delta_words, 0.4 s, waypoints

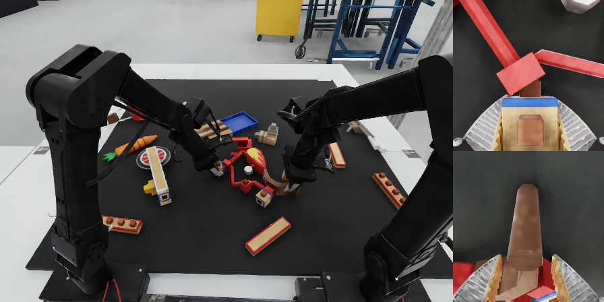R 160 499 446, -20 97 10, -2 10 -100, 36. L -34 534 535, 49 86 12, 25 -1 -97, 31. Camera 566, -1 66 76, 100 1 0

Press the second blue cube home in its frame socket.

R left 1 down 15 away 1 tipnear 1 close 1 L close 31
